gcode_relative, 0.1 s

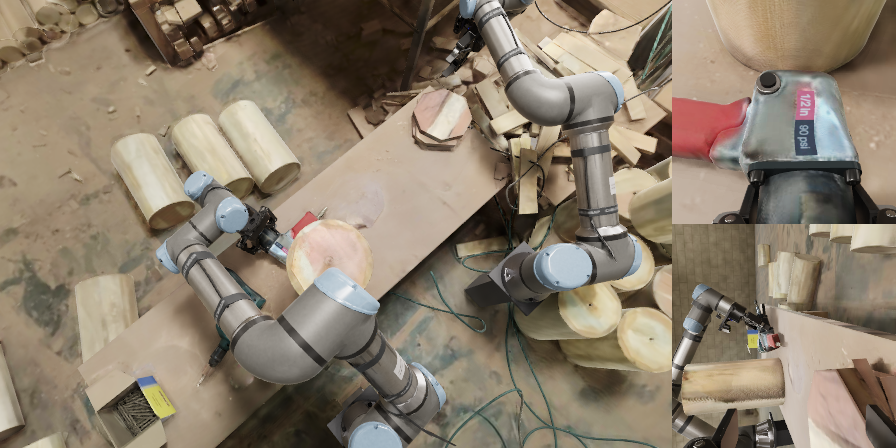R 641 -571 124, -5 98 -21, 1 -21 -98, 87. L 580 198 45, -51 -17 -84, -32 95 0, 64. Camera 247 224 1224, 20 -17 -96, -65 -76 0

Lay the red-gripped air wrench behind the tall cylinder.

T1 G91 G1 X0.0 Y0.0 Z0.0 A0.0 B0.0 C0.0 S87.6
T2 G91 G1 X0.0 Y0.0 Z-0.8 A0.0 B0.0 C0.0 S29.7
